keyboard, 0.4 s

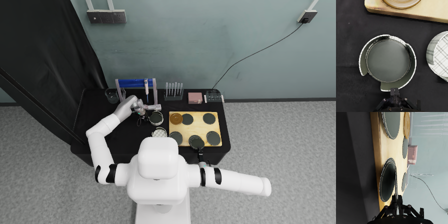R 252 1264 409, -1 37 93, -1 -93 37, 4. L -128 1286 653, 28 96 5, 18 0 -98, 0. Camera 1329, 2 87 49, 100 -2 0

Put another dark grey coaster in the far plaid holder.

R> a60 r27 w54 i5 q14 x4
